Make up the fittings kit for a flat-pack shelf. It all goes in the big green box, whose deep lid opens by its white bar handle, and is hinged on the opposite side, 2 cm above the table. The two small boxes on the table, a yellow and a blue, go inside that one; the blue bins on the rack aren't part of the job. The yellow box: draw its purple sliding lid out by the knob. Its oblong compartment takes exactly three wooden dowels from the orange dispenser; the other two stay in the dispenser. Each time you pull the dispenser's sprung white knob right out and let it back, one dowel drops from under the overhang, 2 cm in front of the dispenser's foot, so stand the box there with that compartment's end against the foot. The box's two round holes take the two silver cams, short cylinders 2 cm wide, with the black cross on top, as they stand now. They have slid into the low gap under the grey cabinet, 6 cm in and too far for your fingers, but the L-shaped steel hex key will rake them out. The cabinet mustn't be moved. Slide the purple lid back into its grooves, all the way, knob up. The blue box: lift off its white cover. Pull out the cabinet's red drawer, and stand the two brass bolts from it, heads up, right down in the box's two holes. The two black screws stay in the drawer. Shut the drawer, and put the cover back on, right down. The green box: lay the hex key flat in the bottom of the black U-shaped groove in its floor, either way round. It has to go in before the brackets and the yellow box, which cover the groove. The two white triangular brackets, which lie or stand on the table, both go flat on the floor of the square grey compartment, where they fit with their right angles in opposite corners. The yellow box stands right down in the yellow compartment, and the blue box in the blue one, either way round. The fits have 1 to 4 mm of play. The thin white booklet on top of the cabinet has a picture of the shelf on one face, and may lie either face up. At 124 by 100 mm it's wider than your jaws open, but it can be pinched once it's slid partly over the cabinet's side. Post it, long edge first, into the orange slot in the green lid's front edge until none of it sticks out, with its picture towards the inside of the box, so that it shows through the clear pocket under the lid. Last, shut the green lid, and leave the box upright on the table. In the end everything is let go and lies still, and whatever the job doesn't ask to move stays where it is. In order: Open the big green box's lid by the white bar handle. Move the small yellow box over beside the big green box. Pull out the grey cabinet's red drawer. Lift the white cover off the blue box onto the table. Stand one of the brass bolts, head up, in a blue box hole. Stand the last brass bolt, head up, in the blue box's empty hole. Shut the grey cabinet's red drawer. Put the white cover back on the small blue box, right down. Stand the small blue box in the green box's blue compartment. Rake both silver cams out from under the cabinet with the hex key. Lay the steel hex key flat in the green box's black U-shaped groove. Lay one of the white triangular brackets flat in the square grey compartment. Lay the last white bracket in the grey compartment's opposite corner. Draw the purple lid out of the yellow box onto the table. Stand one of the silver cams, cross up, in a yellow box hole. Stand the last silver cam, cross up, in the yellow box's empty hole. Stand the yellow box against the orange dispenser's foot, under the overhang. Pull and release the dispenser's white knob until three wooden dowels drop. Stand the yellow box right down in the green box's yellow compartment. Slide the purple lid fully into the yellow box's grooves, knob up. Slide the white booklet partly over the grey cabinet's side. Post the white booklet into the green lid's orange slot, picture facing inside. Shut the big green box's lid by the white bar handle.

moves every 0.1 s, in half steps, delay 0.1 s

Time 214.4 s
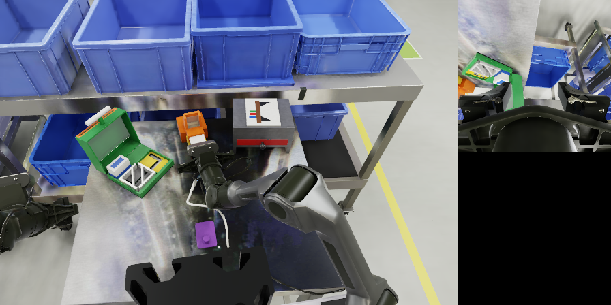C549 R479676409465520591407500464020 L400651331486576563404504473074

R486496540
R488498541
R489498535
R493500523
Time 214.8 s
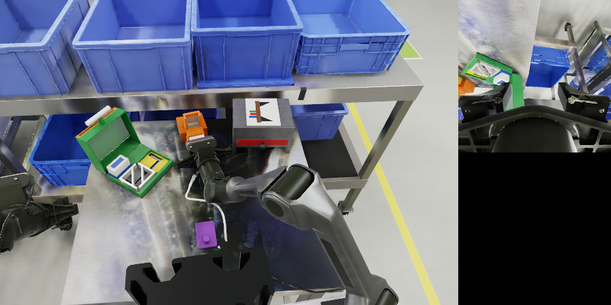C549 R478676413465520591407500464020 L400651331486576563404504473074

R496500516
R497500510
R497500508
R497500508
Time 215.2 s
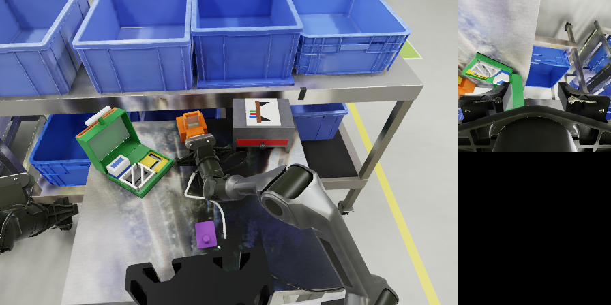C549 R477676415465520591407500464020 L400651331486576563404504473074

R497500506
R499500504
R497500504
R497500504
hold
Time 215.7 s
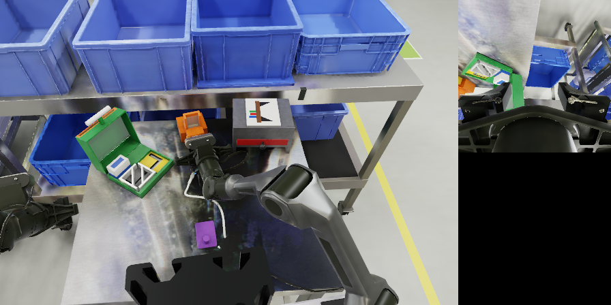C549 R477676415465520591407500464020 L400651331486576563404504473074

hold
hold
R500500502500500500516
R500500502500500500516
R500500502500500500512
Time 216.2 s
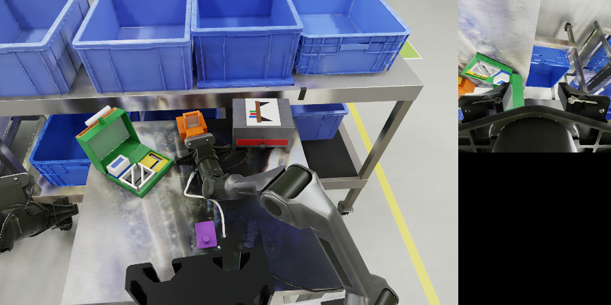C549 R477676415465521591407499464027 L400651331486576563404504473074

R504492501
R506486501
R504488501
R509488483
R513488464
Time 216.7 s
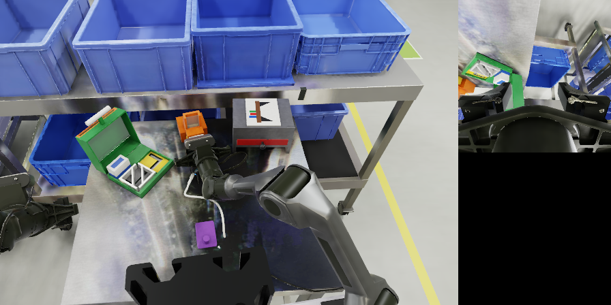C549 R477677415465522591407500464034 L400651331486576563404504473074

R516486444
R514484431
R494476416495488505500
R477472408488480510500
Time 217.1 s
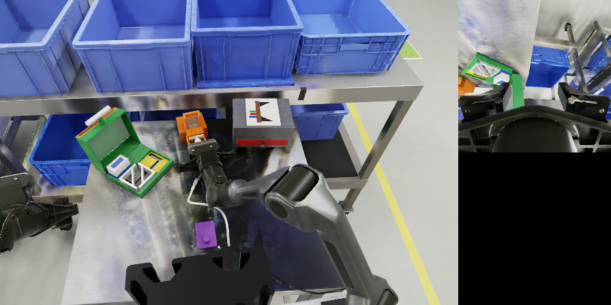C549 R480675408465522591407500464034 L400651331486576563404504473074

R427474420473462518500
R380480434460446522500
R367494444448440512500
R374498449441440501500
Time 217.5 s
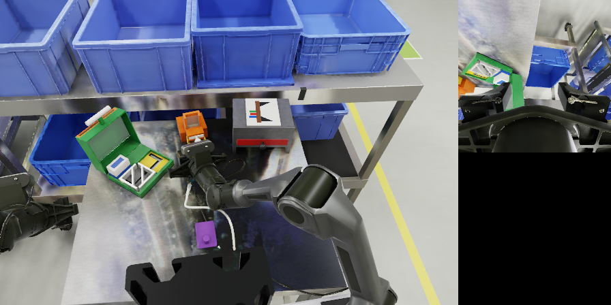C549 R471670398450527582414487451034 L400651331486576563404504473074

R434504470440460479500
R478510483446476468500
R509516493460492468500
R558514519468516457500
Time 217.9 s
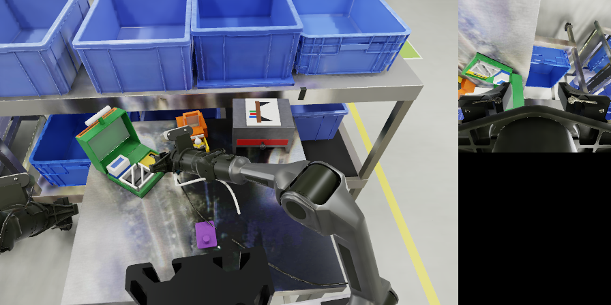C549 R455669391433553552428471436034 L400651331486576563404504473074

R599512543474532446500
R621514569482544445500
R626518579487550450500
R590542572493540465531
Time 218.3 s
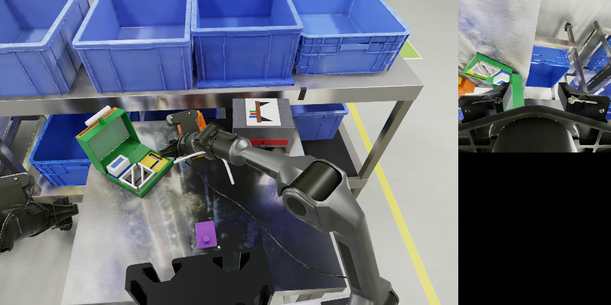C549 R470668398457573554414486451034 L400651331486576563404504473074

R558562561496530475531
R527566538496516485529
R511558522495508491514
R507536507495504493506
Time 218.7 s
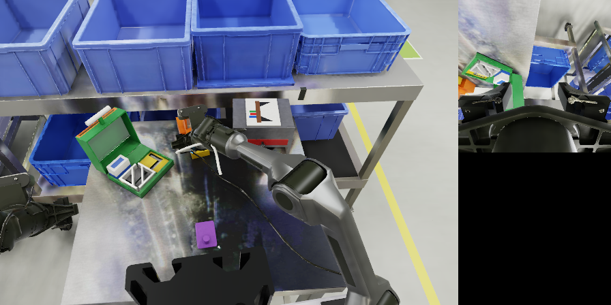C549 R478674408474577559407496464072 L400651331486576563404504473074

R506518503
R506508499
R509506497
R509508497
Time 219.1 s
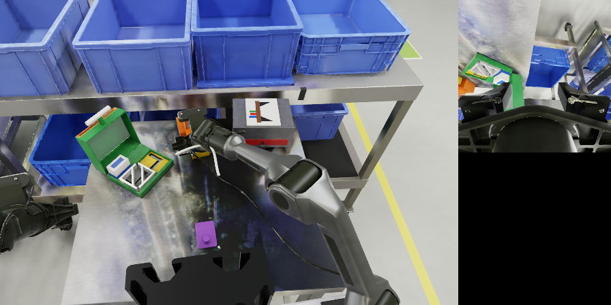C549 R478677409475577559407496464075 L400651331486576563404504473074

R509508497
R509508497
R507508497
R505506497
R502504498
hold
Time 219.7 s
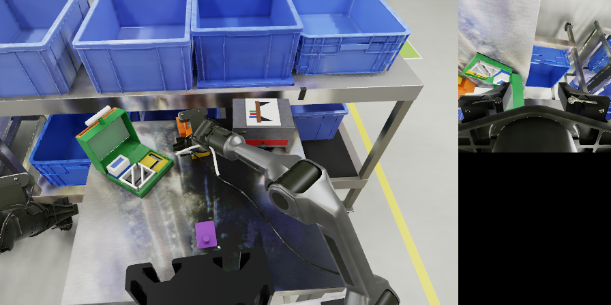C549 R479677409476578558406497465075 L400651331486576563404504473074

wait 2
R500512502
R497524506
R497528508
R495528509
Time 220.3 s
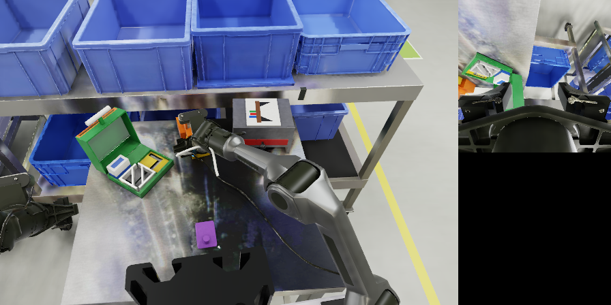C549 R480680409477579557406499465075 L400651331486576563404504473074

R495516507501498504489
R495504505501498504489
R495498503501498504494
hold
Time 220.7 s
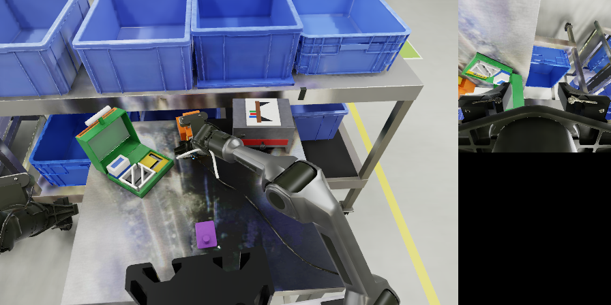C549 R479682410477579557406498465065 L400651331486576563404504473074

hold
hold
R498500500500500502460
R498502498500500500460
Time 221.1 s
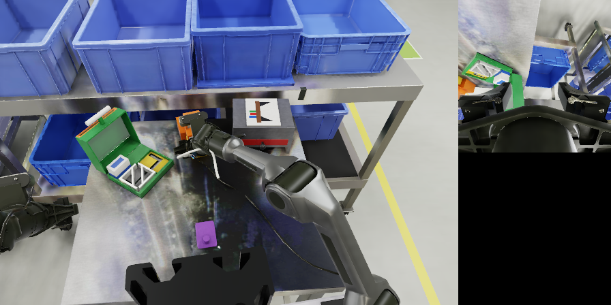C549 R479682410476578558406498465060 L400651331486576563404504473074

R500502498500500500460
R500502498500500500460
R500502498500500500460
hold
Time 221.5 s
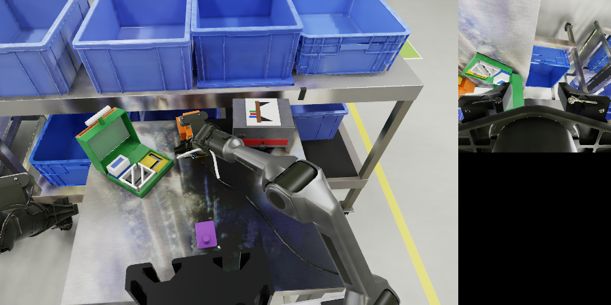C549 R479682410476578558407497465056 L400651331486576563404504473074

hold
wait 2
R504504484
R506506471498500498490
R510508457
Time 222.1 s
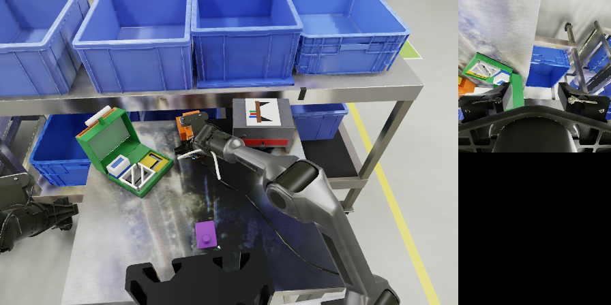C549 R480682410476578558407498464056 L400651331486576563404504473074

R513510451
R514512447496500497490
R514512445
R517514442497500495490
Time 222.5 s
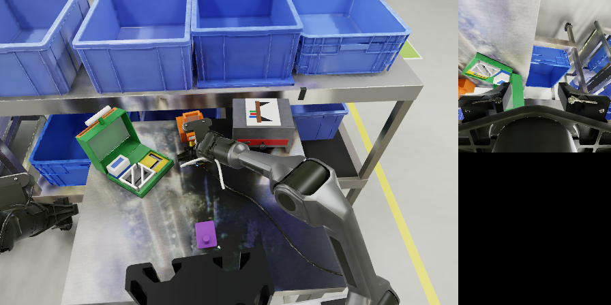C549 R482682403476578558406498465056 L400651331486576563404504473074

R517514440497500495490
R517514440497500495490
R517514440497498493490
R489498468499490494490
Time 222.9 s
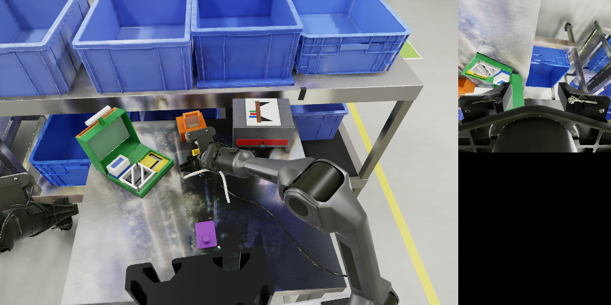C549 R485682394476578557406498465056 L400651331486576563404504473074

R462482494501482492490
R425458517505468493490
R399438529507458495490
R381428527510446498490
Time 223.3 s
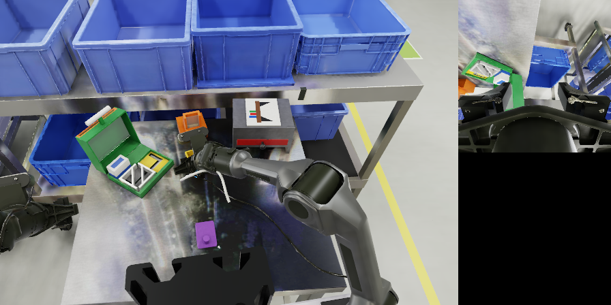C549 R479679393472579555411500455056 L400651331486576563404504473074

R369416521514436502490
R382428507516434504490
R398450495514438502490
R419484488512448502490
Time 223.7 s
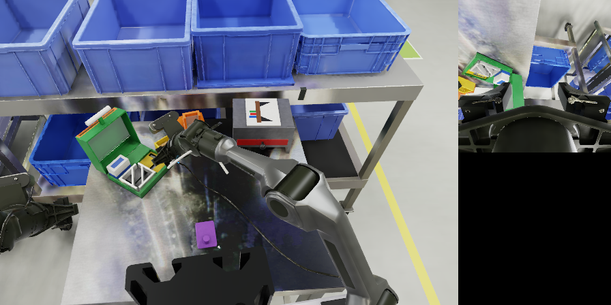C549 R460670397455576547430503428056 L400651331486576563404504473074

R431502488510456501490
R451508491508470503490
R466506495507482505490
R476488498505492509490
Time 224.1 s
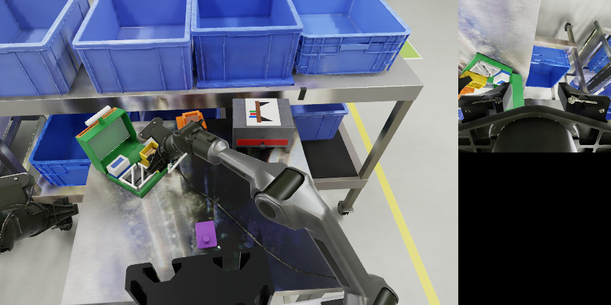C549 R452675396449577537449507415056 L400651331486576563404504473074

R480478501504496511490
R482478499502498510490
R482478499502498510490
R482478499502500510490
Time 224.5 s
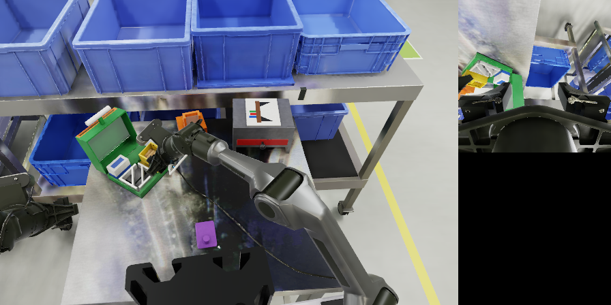C549 R451675396448577537451509414056 L400651331486576563404504473074

R482478499502500510490
R486480500501500510490
R490482501501500508490
R494484501
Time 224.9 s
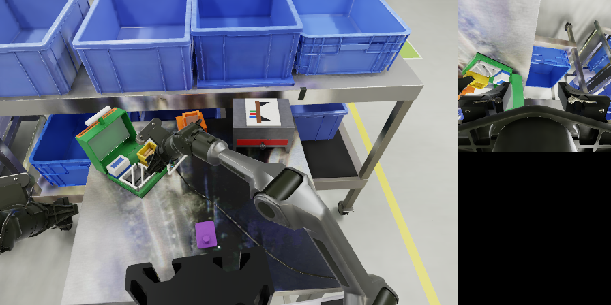C549 R450675396446575537450507414056 L400651331486576563404504473074

R496488501
R498490502
R498490502
R500490502
R500492500
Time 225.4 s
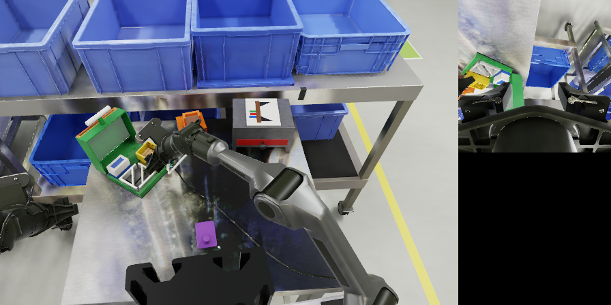C549 R449674396445574538450507414056 L400651331486576563404504473074

R500496500
R500496500
hold
hold
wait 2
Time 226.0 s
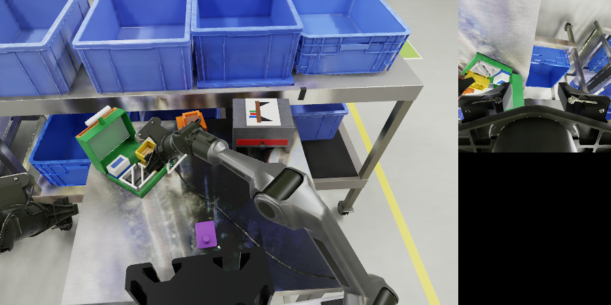C549 R449673397445574538450507414056 L400651331486576563404504473074

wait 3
R497506493
R496512489
R495520491
R497526491
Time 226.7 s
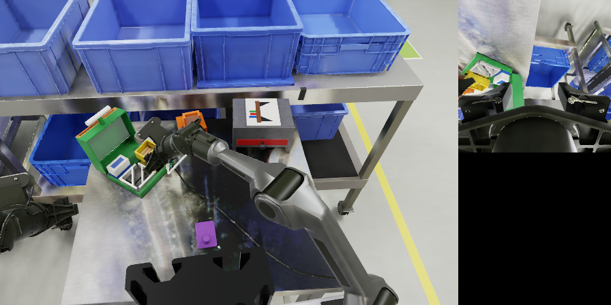C549 R449673396444574538450507414056 L400651331486576563404504473074

R499528494
R501528494
R502522488
R505518482
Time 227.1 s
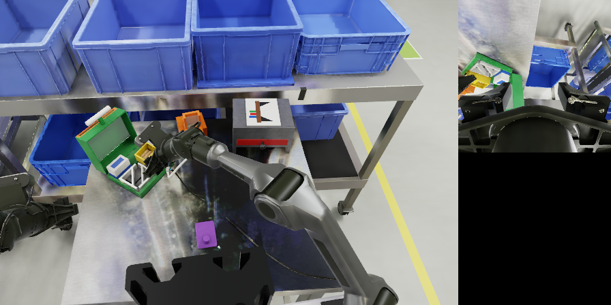C549 R448675396444573538450507413056 L400651331486576563404504473074

R505518481
R502520484493500495490
R501522490489498494490
R501524492482498495490
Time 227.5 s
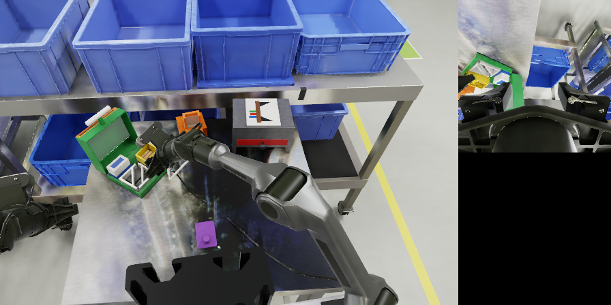C549 R449675395443573539450507414056 L400651331486576563404504473074

R501528496481498495490
R502528498484500496490
R508526501489500494490
R508522501493502495490
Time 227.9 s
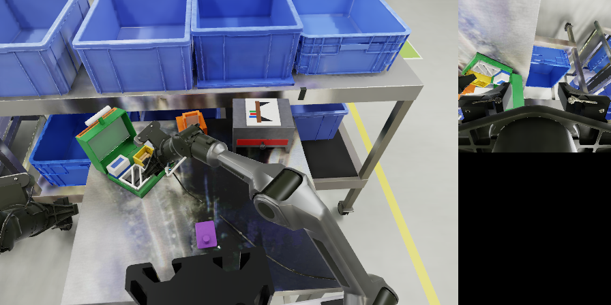C549 R448676393443575534451502413056 L400651331486576563404504473074

R508522501495502495490
R508522501495502495490
R510522501495502495490
R508522499495502495490
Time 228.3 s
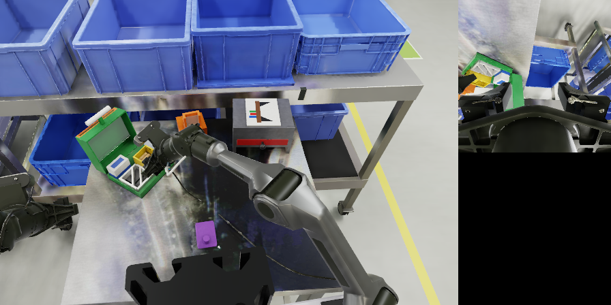C549 R447676394443575533451501413056 L400651331486576563404504473074

R508520499497500495490
R508520499
R506518499
R506518499
R506516499
R506516499
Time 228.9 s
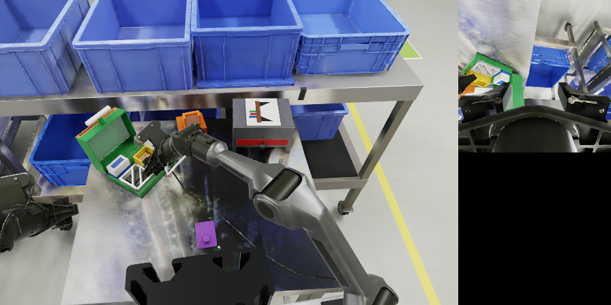C549 R448676394443575533450500413056 L400651331486576563404504473074

R506514499
R506514499
R504512499
R504512499
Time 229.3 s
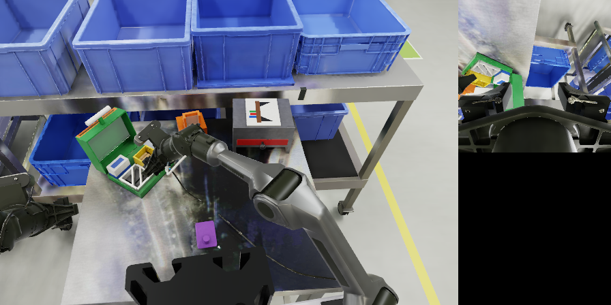C549 R448676394443575533451500413056 L400651331486576563404504473074

R504512499
R504512499
R504510499
R504510501
R504510499
R504510499
R504508499
R504508499
R502508500
R502508500
R502508498
R502506498
R502506500
R502506500
R502506498
R502506500
R502506500
R502504500
R502504500
R502504500
R502504500
R502504500
R502504500
R500498502504500499490
R497490506510500499490
R497486508514500500490
R497482508516500500490
R499476508512502502490
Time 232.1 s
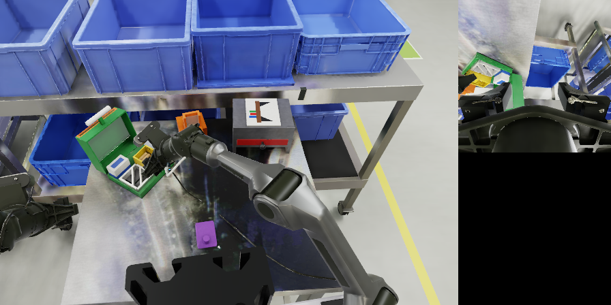C549 R448676394443575535451503413056 L400651331486576563404504473074

R499472508508502503490
R499474508506502503490
R497474508506500503490
R497474508506500503490
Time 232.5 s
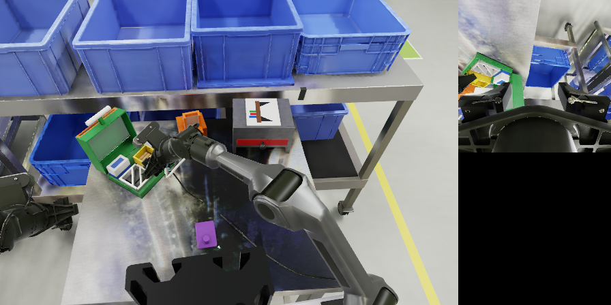C549 R448676394444575536451505413056 L400651331486576563404504473074

R497474508506500503490
R497474508505500505490
R497474508505500505490
R495476507505500505490
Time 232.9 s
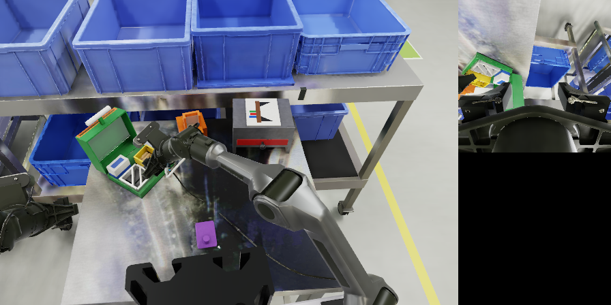C549 R448676394445575536451505413056 L400651331486576563404504473074

R497476508505500505490
R495478505505500505490
R495480505503500505490
R495480503
R495482503
R492482501
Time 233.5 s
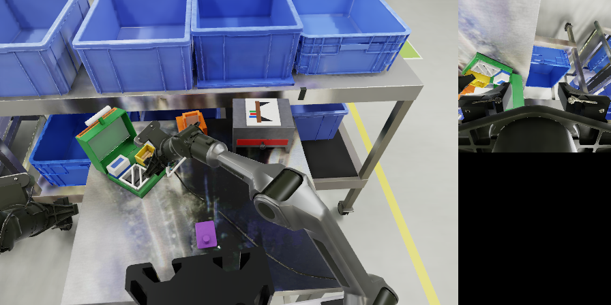C549 R449675395445575536451506413056 L400651331486576563404504473074

R492484499
R490484497
R489484494
R489484494
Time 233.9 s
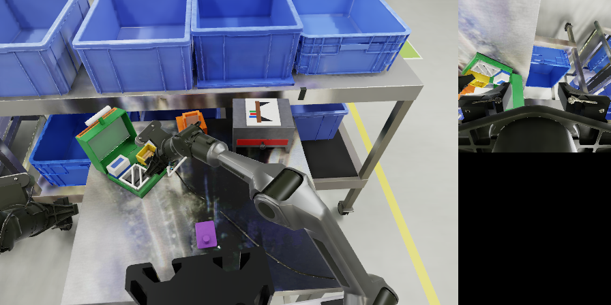C549 R449676395445575537451507413056 L400651331486576563404504473074

R491486495
R490486497
R490486497
R492488499
R494490497
R496494497
R496494497
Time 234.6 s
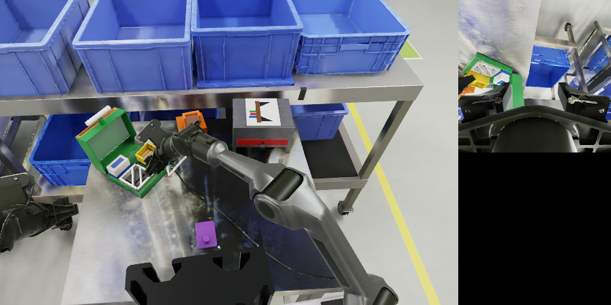C549 R449675396445575537451507413056 L400651331486576563404504473074

R498494500
R498496500
R498496500
R498496500
R500496500
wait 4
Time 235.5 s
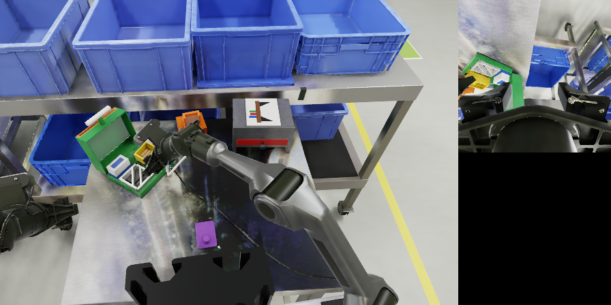C549 R448674395444574537451507413056 L400651331486576563404504473074

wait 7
R501504504
R503508505
R503514505
R501522504
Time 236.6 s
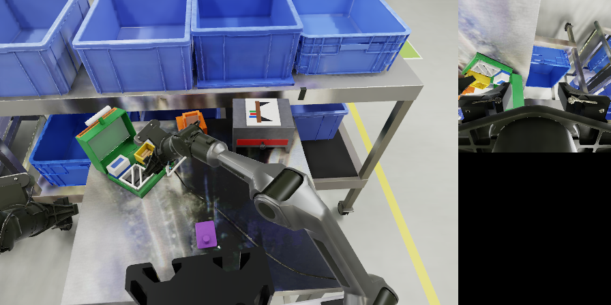C549 R448675395444574537451506413056 L400651331486576563404504473074

R501518504
R502514498
R503514490
R504516486
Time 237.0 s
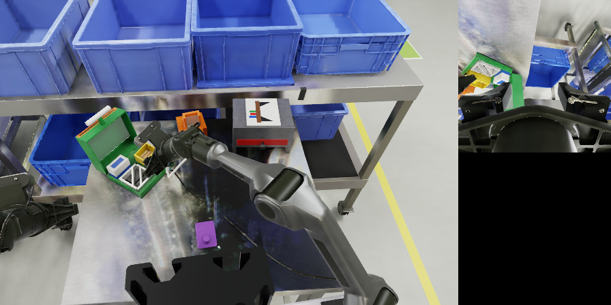C549 R448675395443573538450506413056 L400651331486576563404504473074

R507518491497500495490
R507520493493500495490
R505522497488500496490
R504524501482500495490
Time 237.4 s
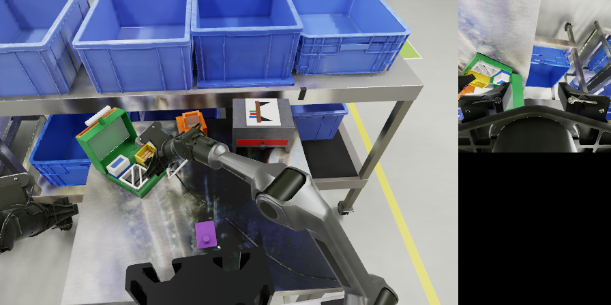C549 R449675394443573538450505414056 L400651331486577563404504473074

R502522500484500496490
R508520503491500495490
R510520503495500493490
R508520503497498493490
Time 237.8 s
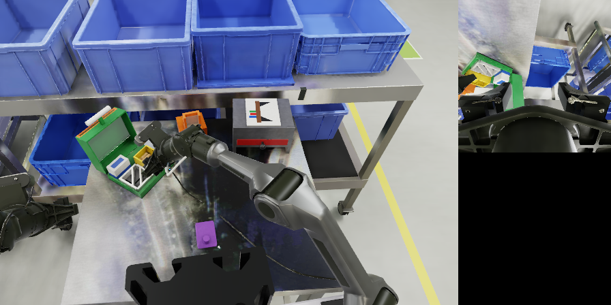C549 R448676393443575534449500414056 L400651331486577563404504473074

R508520503497498493490
R510518503497500493490
R508518503
R508518503
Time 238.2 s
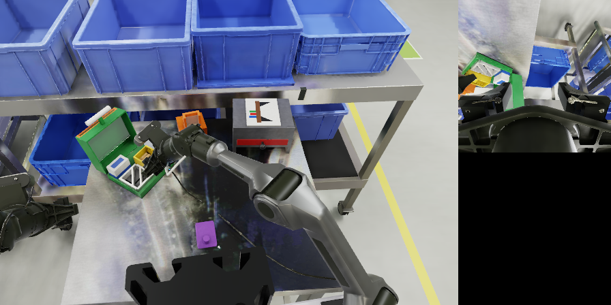C549 R448676393443575533450500413056 L400651331486577563404504473074

R508516501
R508514501
R506514501
R506514501
R506512501
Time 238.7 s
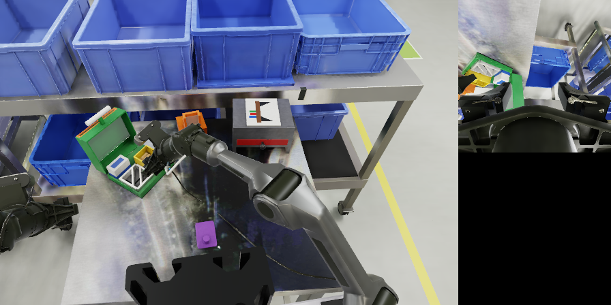C549 R448676394443576533450500414056 L400651331486577563404504473074

R506512501
R504512501
R504510501
R504510499
R504510499
R504510501
R504510499
R502508498
R502508498
R502508500
R502508500
R502506500
R502506498
R502506498
R502506500
R502506500
R502504500
R502504500
R502504500
R502504500
R502504500
R502504500
R502504498
R502504498
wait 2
R500496502506498501490
R497490506512498500490
R497484508514498500490
R495480507516498500490
R495476503512498502490
